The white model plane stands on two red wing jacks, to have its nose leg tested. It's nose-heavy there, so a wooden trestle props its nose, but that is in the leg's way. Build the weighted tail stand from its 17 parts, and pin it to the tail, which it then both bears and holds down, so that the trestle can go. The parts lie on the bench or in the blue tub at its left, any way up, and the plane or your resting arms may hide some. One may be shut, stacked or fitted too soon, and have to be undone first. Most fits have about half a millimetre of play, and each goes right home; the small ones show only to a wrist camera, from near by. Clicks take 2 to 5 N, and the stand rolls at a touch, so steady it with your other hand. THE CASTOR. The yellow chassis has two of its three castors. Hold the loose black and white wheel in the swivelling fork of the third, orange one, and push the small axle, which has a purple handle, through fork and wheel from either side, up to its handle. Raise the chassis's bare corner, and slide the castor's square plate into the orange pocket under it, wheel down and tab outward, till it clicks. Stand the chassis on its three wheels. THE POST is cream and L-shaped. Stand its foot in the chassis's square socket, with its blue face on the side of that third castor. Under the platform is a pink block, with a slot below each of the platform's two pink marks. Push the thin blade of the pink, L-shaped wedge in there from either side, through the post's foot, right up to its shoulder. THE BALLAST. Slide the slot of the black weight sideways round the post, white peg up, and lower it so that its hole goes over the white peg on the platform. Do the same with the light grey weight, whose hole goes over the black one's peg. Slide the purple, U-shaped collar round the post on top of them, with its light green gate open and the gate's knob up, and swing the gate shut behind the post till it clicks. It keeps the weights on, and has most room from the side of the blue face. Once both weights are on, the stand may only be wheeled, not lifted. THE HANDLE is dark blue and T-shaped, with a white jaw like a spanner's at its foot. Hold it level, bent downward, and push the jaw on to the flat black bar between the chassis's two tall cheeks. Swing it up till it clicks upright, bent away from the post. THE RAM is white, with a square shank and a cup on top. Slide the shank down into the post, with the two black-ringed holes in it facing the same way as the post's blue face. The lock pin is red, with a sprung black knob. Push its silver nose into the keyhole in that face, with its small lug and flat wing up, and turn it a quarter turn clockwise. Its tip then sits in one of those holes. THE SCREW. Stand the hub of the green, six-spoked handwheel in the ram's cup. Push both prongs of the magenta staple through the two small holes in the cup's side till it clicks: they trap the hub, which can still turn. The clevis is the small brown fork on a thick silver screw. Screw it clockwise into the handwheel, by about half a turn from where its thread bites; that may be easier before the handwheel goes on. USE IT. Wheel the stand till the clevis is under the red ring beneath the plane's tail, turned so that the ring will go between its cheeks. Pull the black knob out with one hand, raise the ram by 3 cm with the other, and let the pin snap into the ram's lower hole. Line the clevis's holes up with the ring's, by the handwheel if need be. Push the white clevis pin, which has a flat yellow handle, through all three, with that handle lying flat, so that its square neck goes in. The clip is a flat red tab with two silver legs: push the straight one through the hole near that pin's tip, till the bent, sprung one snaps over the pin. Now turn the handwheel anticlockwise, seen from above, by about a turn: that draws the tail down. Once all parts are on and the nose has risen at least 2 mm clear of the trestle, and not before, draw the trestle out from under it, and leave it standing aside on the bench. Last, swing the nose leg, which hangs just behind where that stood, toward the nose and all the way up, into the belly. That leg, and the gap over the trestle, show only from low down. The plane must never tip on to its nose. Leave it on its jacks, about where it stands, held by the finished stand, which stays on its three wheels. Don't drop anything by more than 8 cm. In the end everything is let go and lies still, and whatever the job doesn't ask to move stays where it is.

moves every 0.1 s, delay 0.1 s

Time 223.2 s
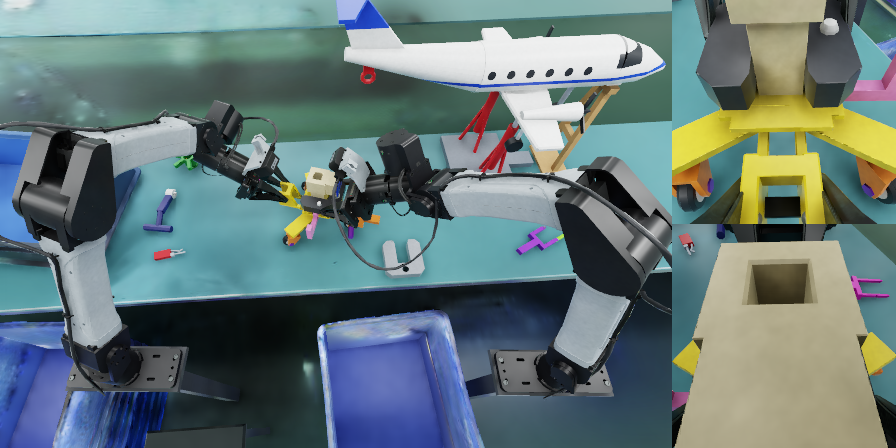C560 R494653355416549521525501597082 L474658360584550479475501403032

R493497504503502500490 L502500498
R494497504503502500490 L502500498
R495497504
R496496504
R496496505
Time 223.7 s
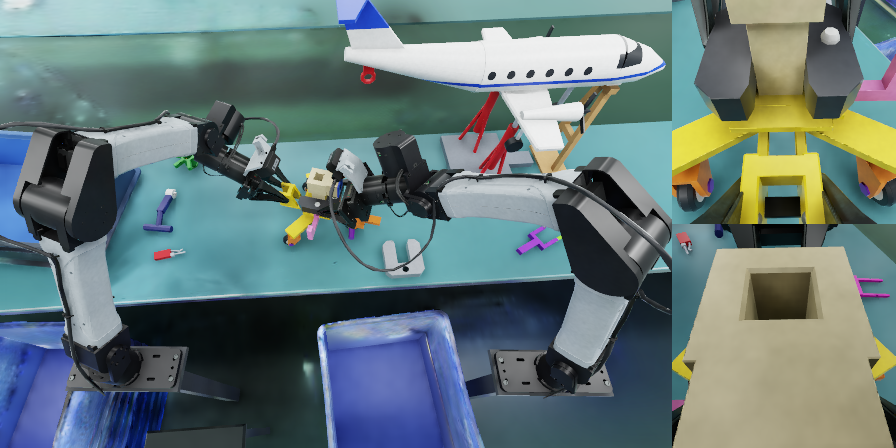C560 R494654355416550522526500597082 L475658359584550478474501403032

R496496505
R496496505
R496496504
R496496504
R496496505
R496496505
R497496504
R498496504
R498496504
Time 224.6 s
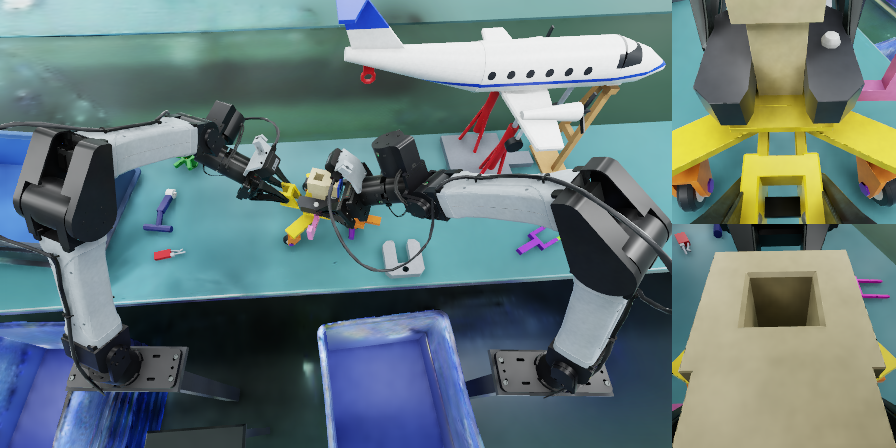C560 R493654355416550523526500597082 L475658359584550478474501403032

R498496504
R498496504
R498496504
R498496504
R498496504
R498496504
R498496504
R498499504
R498502505
R498503505
R498504504
R499505504501502500490 L501500498
R499507503 L502500498
R500508503 L502500498
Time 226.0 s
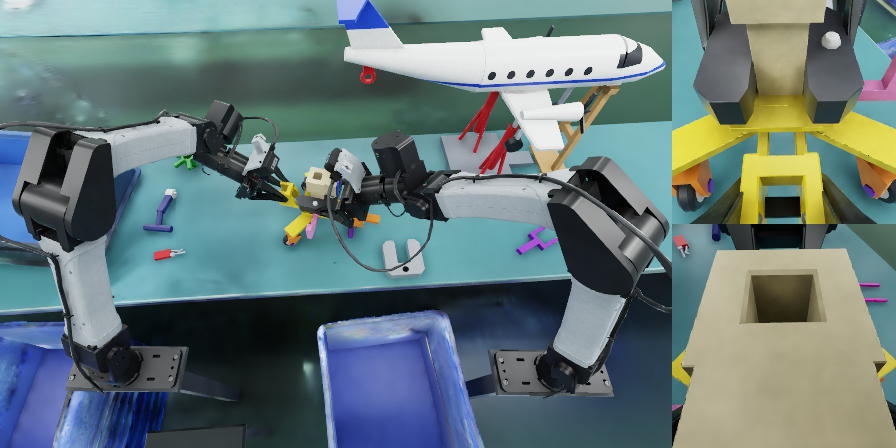C560 R492654355416549523526499596082 L474658360584550479475501403032

R501508502 L503500497
R501508502 L503500496
R501508501 L503500496
R501508501 L503500496
R501508501 L503500496
R501508501 L503500496
R501508501 L503500496
R501508501 L503500496
R501508501 L503500496
R501508501 L504500496
R501508501 L503500496
R501508501 L503500496
R501508501 L503500496
R501508501 L503500496
R501508501 L503500496
R500505503500501499509 L504500496
R499503504 L504500496
R499506504500501498500 L503500496
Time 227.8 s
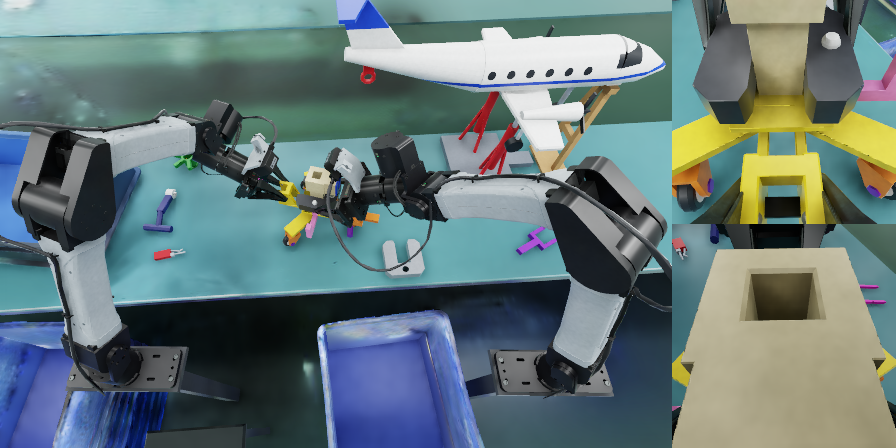C560 R492654356416548524527499596082 L474658360584550480476501403032

R499509504500501497500 L503500496
R499509504500501497500 L504500496
R500512503499501497500 L504500495
R501515503499501497500 L504500495
R501515503499501497500 L504500495
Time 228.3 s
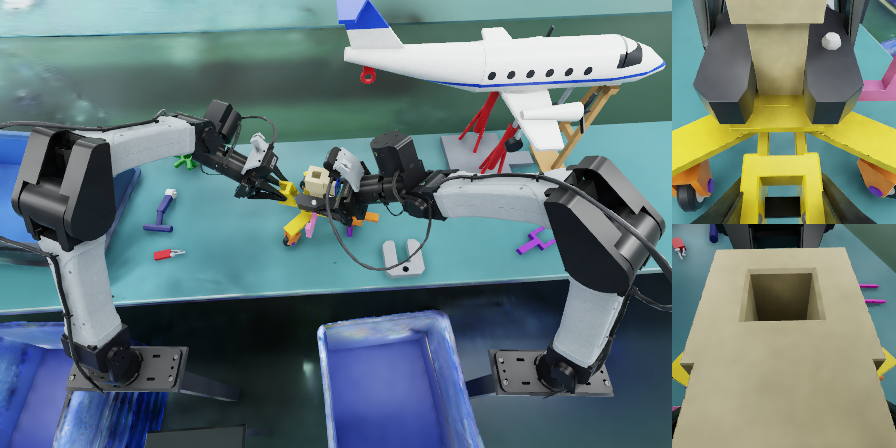C560 R492654356416548524527499596082 L473658360584551480476501403032

R502516502499501496500 L505500495
R503518501498502496500 L505499495
R503517501498501496500 L505499495
R503517501498501496500 L505499495
R503517501498502496500 L505499495
R503517501499502496500 L505499495
R503517501498501496500 L505499495
R503517501498501496500 L505499495
R503517501498502496500 L505499495
R503517501499502496500 L505499495
R503517501498502496500 L505499495
R503517501498501496500 L505499495
R503517501498501496500 L505499495
R503517501498501496500 L505499495
R503517501499502496500 L505499495
R502508504500501497500 L505499495
R501500507501501498500 L505499495
R500501507500501499500 L505499495
R500502506 L505499495
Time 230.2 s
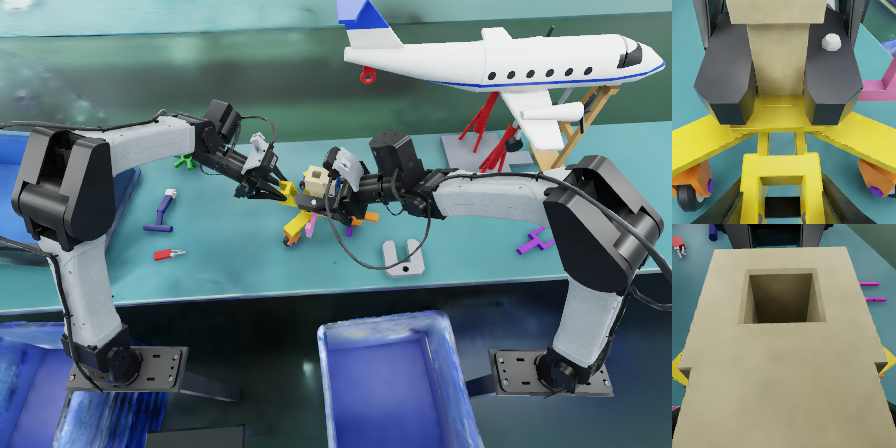C560 R492654356416549523527500596082 L473658360584551480476501403032

R500503506 L505499495
R499504505503500499500 L505499495
R501509505501501498500 L505499495
R503514504499501497500 L505499495
R504519504498501496500 L505499495
R505523503498502496500 L505499495
R505523503498502496500 L505499494
R506526501497502495500 L505499494
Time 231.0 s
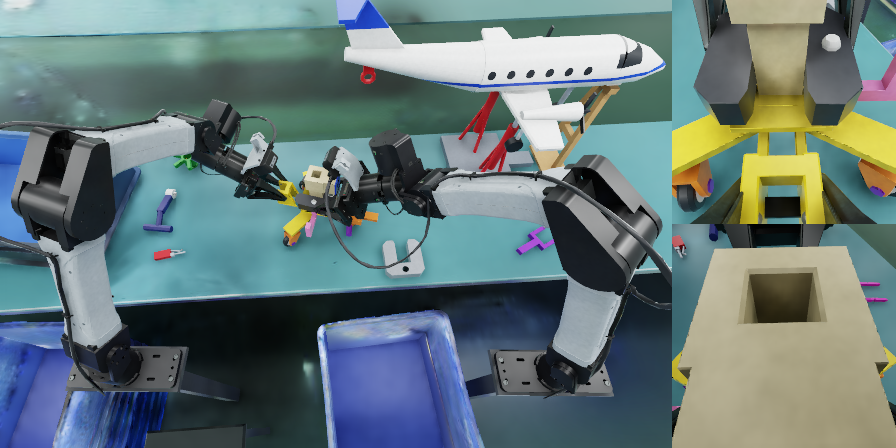C560 R492654357416549523526500596082 L473658361584551480477500403032

R508528500496502494500 L506499494
R508528500496502493500 L506499494
R508526500496502494500 L506499494
R508523501497502494500 L506499494
R505516502499502496500 L506499494
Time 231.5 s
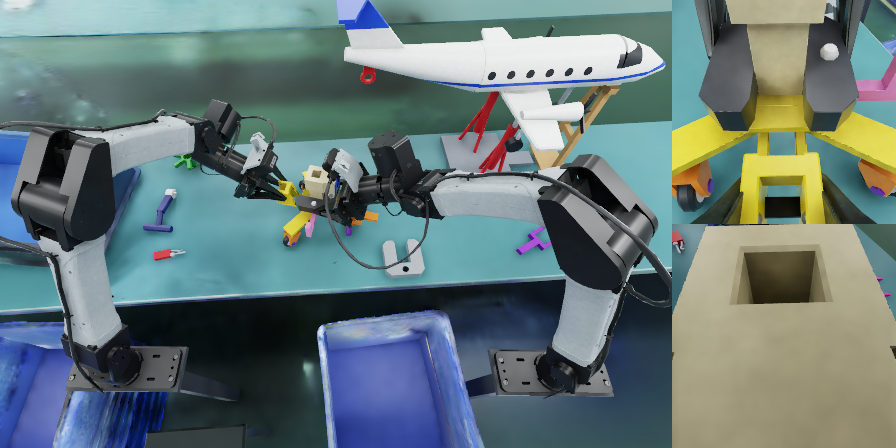C560 R492656357416550522526501596082 L473658361584551480477500403032

R504511503500502498500 L506499494
R504511503 L506499494
R504512503500502497500 L506499494
R504512503500502497500 L506499494
R504512503500502497500 L506499494
R504512503500502497500 L506499494
R504512503500502497500 L506499494
R504512503500502497500 L506499494
R504512503500502497500 L506499494
R504512503500502497500 L506499494
R504512503500502497500 L506499494
R504512503500502497500 L506499494
R504512503500502497500 L506499494
R504512503500502497500 L506499494
R500504503501502499490 L506499494
R496497504502502500490 L506499494
R497497504502502500514 L506499494
R497497504 L506499494
R497498503501502500496 L505499494
R498501499500500499488 L503499496
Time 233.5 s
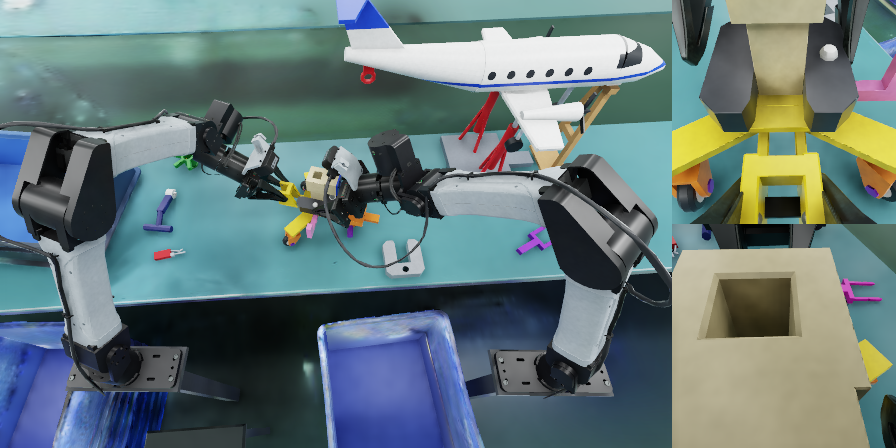C560 R491655357416549524527499596093 L474658360584551480476501403032

R499501501500501499494 L503499496
R500501503 L503499496
R500501503 L503500496
R500501503 L503499496
R500501503500502499514 L503499496
R500501503500502499514 L503499496
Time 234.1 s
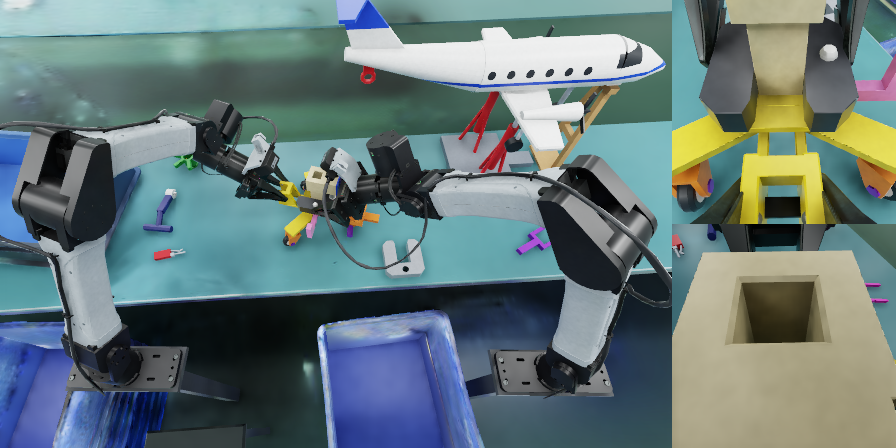C560 R491655357416549524527499596088 L474658360584551480476501403032

R500502501499501499506 L503500496
R500504499 L501500498
R500504498 L501500497
R500504499 L501500497
R500504498 L501500497
R500503499 L501500498
R513497495 L501500497
R526491491 L501500498
R536486488 L501500498
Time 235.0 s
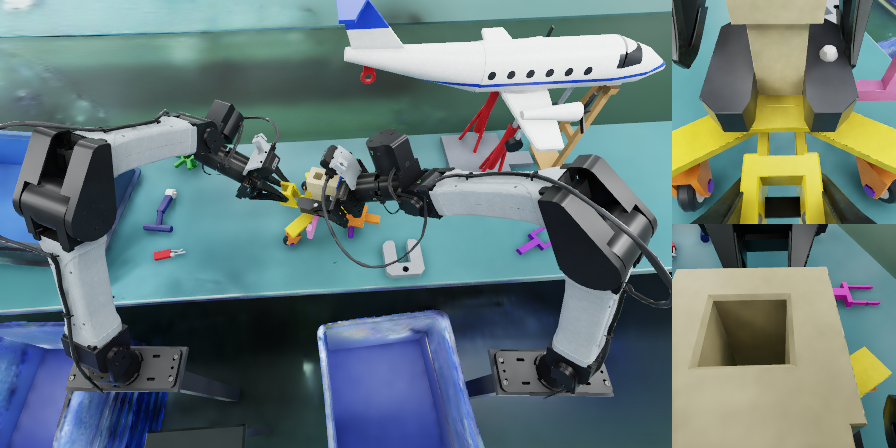C560 R491654358417549525528498596098 L475658359584551479475501403032

R544481487
R544482490497505499500 L494500503
R542485492495509498500 L489501507498496501490
R542494478488512497500 L488501510498495501490
R540503464483514497500 L489500509499495500490
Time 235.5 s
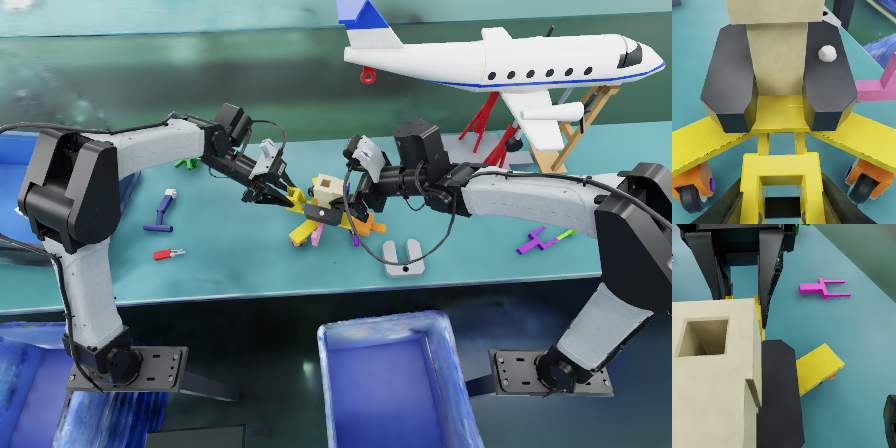C560 R502646357419550531536499593098 L478658356583550475470501405032

R532508467485511497500 L490500509499496500490
R528515463483511497500 L491500508499496501490
R529525457480512495500 L493500507500497501490
R528534449478513494500 L496500504
R522534449479513494500 L499500502
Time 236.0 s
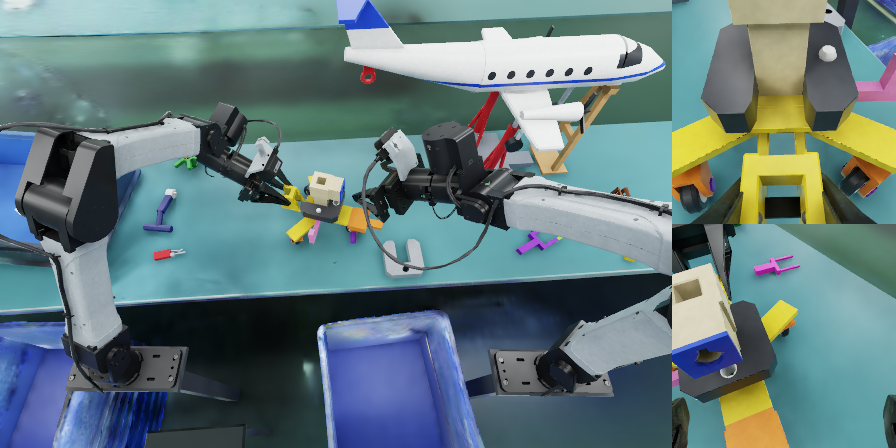C560 R517640354432555548561507579098 L476658357583550476473501404032

R517538448480514493500
R517542449481514492500
R518542451483516492500
R520540454485517491500
R522538455488517490500
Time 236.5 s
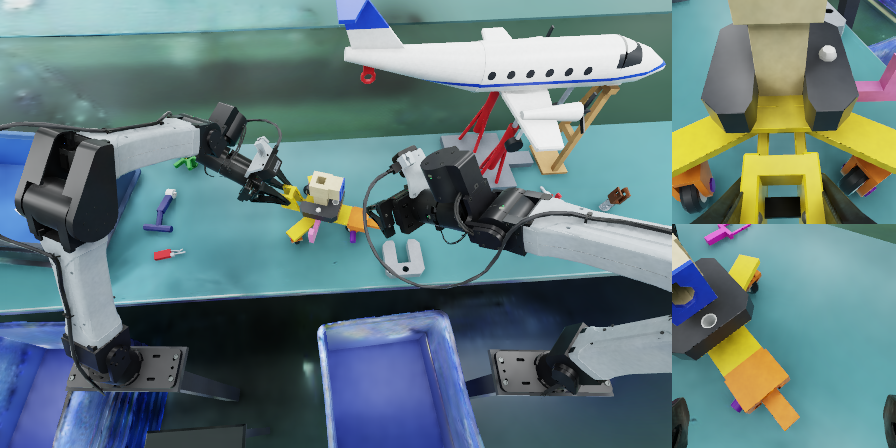C560 R525644346451565558582511557098 L476658358583550477473500404032

R523535457491518490500
R525532458494518491500
R527530460496518491500
R529528462499519492500
R528526464501519493500
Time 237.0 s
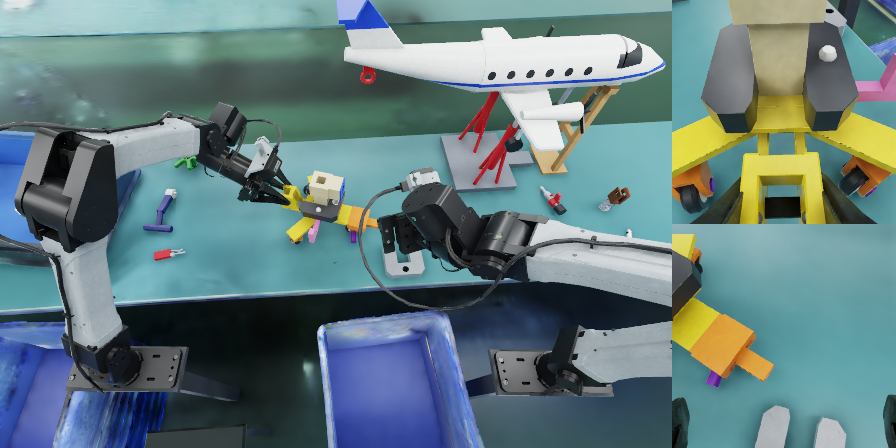C560 R532646338476568570596504529098 L476658358584550477473500404032

R524526465504518495500
R521526467507518498500
R513540465508516499500
R507554463507515499500
R508553469503509497500
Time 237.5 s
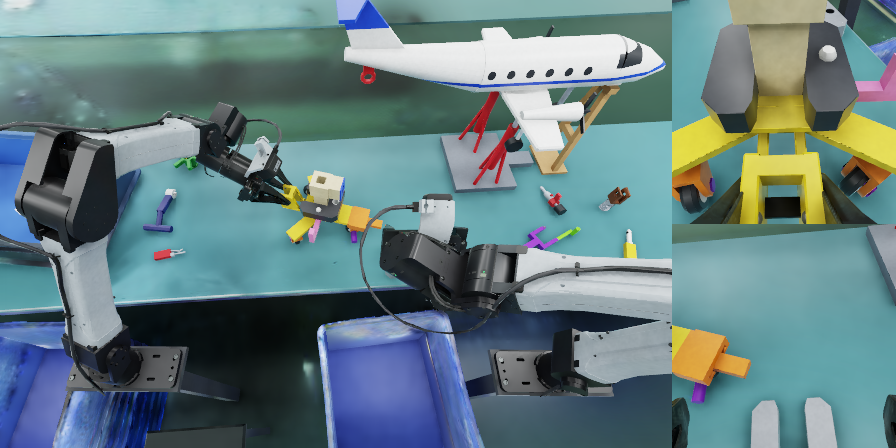C560 R535647330495554584600506502098 L476658358584550477473500404032

R510549472500504496500
R512545474498500494500
R509549471496497491500
R511549472495496489500
R512544474494495490500
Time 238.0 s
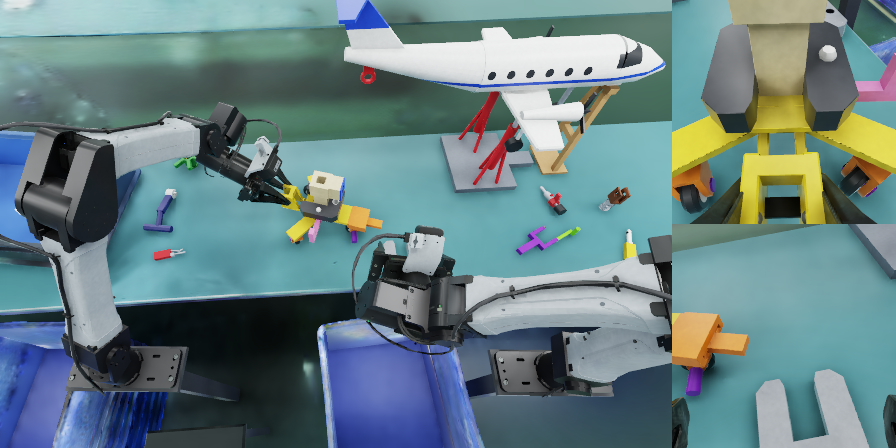C560 R533656326502546589599510493098 L476658358584550477473500404032

R513541476494495490500
R514539477493495489500
R515539477493495488500
R515537478492495488500
R515535479492494488500
